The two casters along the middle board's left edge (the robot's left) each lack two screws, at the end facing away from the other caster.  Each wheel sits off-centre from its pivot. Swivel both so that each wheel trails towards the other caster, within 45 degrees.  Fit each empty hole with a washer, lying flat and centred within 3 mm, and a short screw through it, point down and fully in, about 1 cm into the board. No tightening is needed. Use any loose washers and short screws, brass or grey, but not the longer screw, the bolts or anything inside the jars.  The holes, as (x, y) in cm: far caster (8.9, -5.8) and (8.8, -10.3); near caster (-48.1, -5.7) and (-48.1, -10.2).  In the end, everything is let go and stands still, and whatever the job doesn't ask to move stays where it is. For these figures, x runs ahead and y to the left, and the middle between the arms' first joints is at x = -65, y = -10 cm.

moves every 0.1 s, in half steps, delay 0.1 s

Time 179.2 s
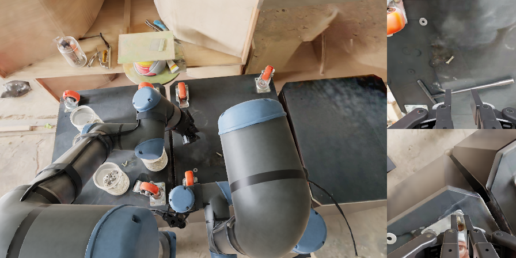C565 R486763295499599516409493542009 L499717346545589504491500600024

R500504500
R500504500
R500504500
R500502500500500500516
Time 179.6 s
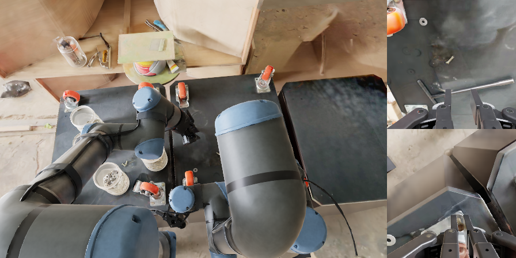C565 R486764295499599516409493542009 L499717346545589504491500600024

R500500500500500500516
R500500500500500500516
R500500500500500500507
hold
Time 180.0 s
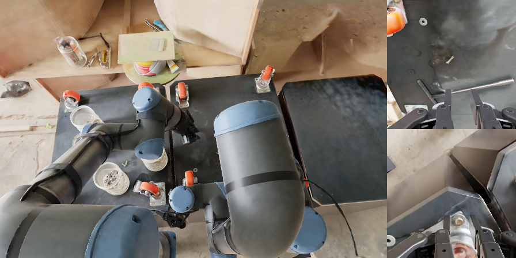C565 R487764295499599516409493542025 L499717346545589504491500600024

hold
R500496500
R499490498
R500480496
R500474494
R500470494
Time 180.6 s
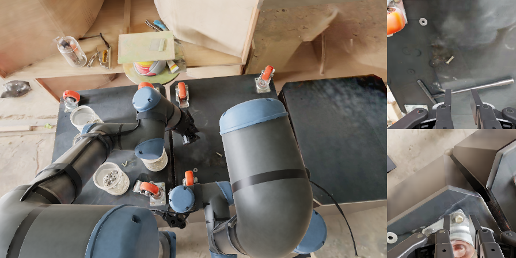C565 R487762294499599516409493542025 L499717346545589504491500600024

R498470494
R498470494
R498470494
R498468494
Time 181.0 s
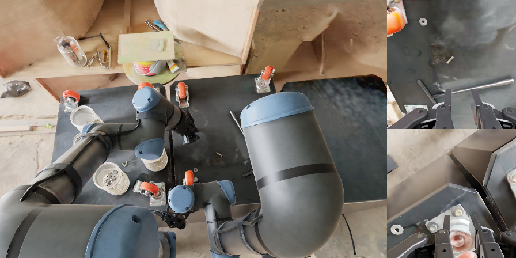C565 R487756293500599516409493542025 L499717346545589504491500600024

R498468494
R497468493
R497470493
R497470493
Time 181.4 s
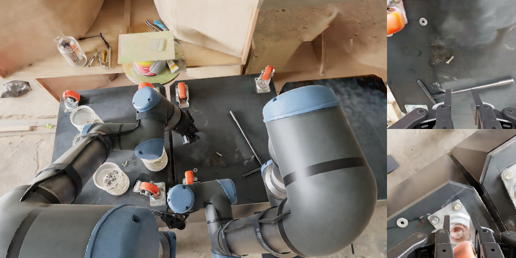C565 R487751293500599516409493542025 L499717346545589504491500600024

R498470494
R498480494
R499490496
hold
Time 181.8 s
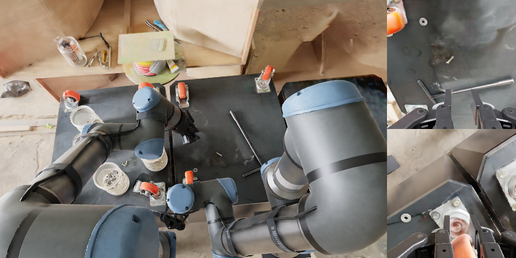C565 R487747292499599516409493542025 L499717346545589504491500600024

hold
hold
hold
hold
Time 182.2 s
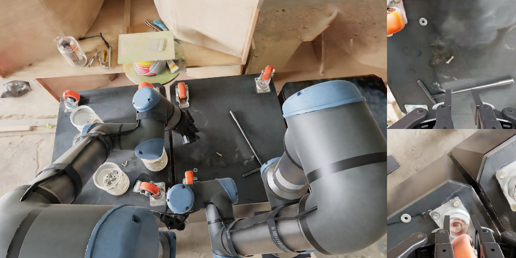C565 R487747292499599516409493542025 L499717346545589504491500600024

hold
hold
hold
hold
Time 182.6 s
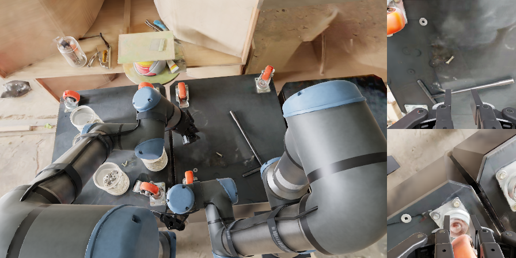C565 R487747292499599516409493542025 L499717346545589504491500600024

hold
hold
hold
hold
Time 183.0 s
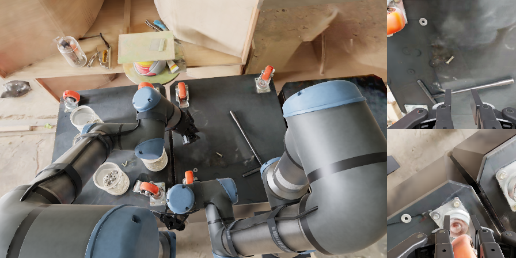C565 R487747292499599516409493542025 L499717346545589504491500600024

done
